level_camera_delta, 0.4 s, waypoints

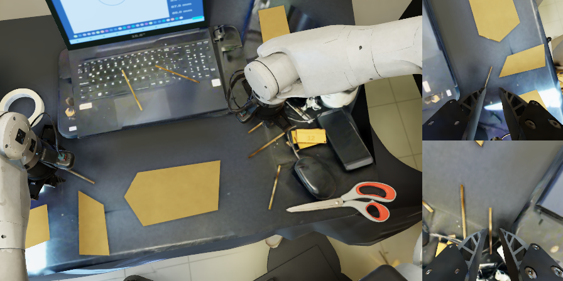R 126 943 385, 0 100 -1, -61 0 79, 25. L -320 876 233, 12 99 -1, -14 1 -99, 24. Camera 965, 0 94 33, 100 0 0

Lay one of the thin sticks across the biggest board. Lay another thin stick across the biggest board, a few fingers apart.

R500499502500500500499 L495567527504537513499
